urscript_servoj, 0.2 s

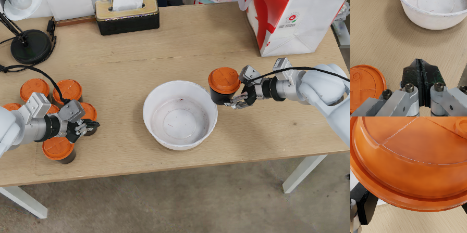R joints 22 37 -54 77 61 -32 -37, 662 -156 153, 43 63 -65, 83 -56 0, 67. L joints -67 -37 111 -85 -81 21 43, 590 215 176, 32 -57 -76, -87 -49 0, 0. Camera 175 54 1004, 44 -6 -89, -13 -99 0
servoj([0.3790, 0.6447, -0.9338, 1.3385, 1.0682, -0.5640, -0.6491]) # right
rq_move(80) # right
servoj([-1.1656, -0.6437, 1.9377, -1.4748, -1.4094, 0.3651, 0.7569]) # left
rq_move(255) # left

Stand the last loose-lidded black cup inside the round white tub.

servoj([0.4021, 0.7010, -0.9694, 1.3386, 1.0947, -0.5606, -0.6276]) # right
rq_move(109) # right
servoj([-1.1411, -0.6811, 1.9221, -1.4627, -1.4220, 0.3536, 0.7560]) # left
